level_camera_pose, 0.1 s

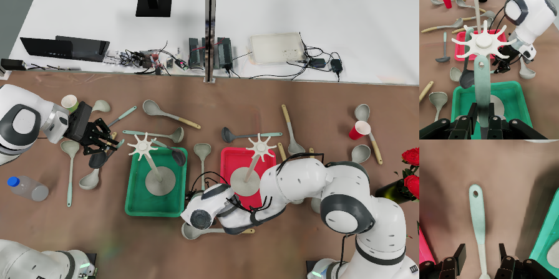R -17 1217 303, -1 88 48, -100 0 -3, 48. L -319 879 379, 67 73 -10, -14 -1 -99, 19. Camera 1267, 1 91 42, 100 -2 0
R496804326499588548400500497048 L420720345567573490486499401019

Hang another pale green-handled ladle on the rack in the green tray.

R497804326499587550400500498048 L420719345568573490486499401000
